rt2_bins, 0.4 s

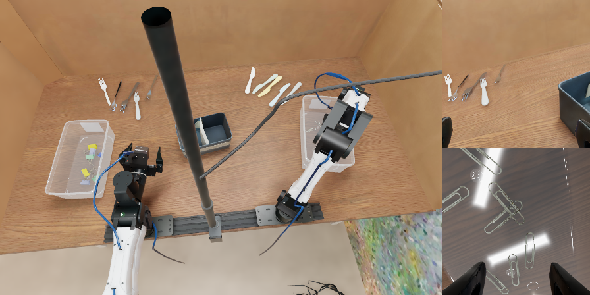R 290 -491 62, 1 0 -100, -44 -90 0, 49. L 242 219 182, 98 -14 -12, -17 -97 -20, 93. Camera -188 -23 965, 46 -2 -89, -9 -100 -2

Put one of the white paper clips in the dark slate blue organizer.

0 128 128 128 129 129 127 116 128 128 128 128 128 128 0
